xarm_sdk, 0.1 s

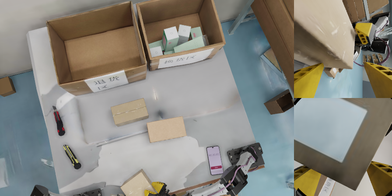R -22 101 174, 73 65 -20, -14 43 89, 94. L -85 207 181, 7 -92 -39, -38 -39 84, 94. Camera 175 63 1568, 18 -5 -98, -27 -96 0
right.set_servo_cartesian([-21.6, 101.1, 173.7, 102.7, 24.3, 136.9])
right.set_gripper_position(850)
left.set_servo_cartesian([-85.5, 206.9, 180.9, 115.2, -22.1, -6.0])
left.set_gripper_position(850)

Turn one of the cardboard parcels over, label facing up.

right.set_servo_cartesian([-42.7, 123.7, 200.4, 100.5, 17.1, 141.9])
left.set_servo_cartesian([-64.2, 212.7, 192.4, 112.0, -21.5, 5.8])
